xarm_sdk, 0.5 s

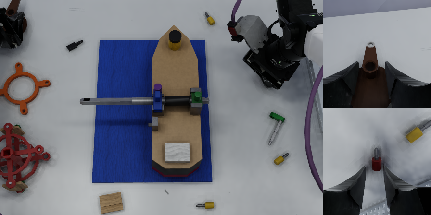R 419 -240 16, 19 23 -95, 82 -57 3, 30. L 562 361 38, 97 -22 0, -22 -97 0, 42. Camera 4 4 860, 37 0 -93, 2 -100 1
right.set_servo_cartesian([418.7, -240.2, 16.3, 178.2, -17.2, 55.6])
right.set_gripper_position(308)
left.set_servo_cartesian([562.0, 360.6, 38.5, -127.8, -89.7, -65.1])
left.set_gripper_position(430)

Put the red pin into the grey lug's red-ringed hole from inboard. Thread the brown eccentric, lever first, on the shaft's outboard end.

right.set_servo_cartesian([427.0, -237.3, 16.8, 177.2, -19.5, 55.3])
right.set_gripper_position(310)
left.set_servo_cartesian([564.0, 361.6, 37.5, -147.7, -89.3, -44.9])
left.set_gripper_position(438)
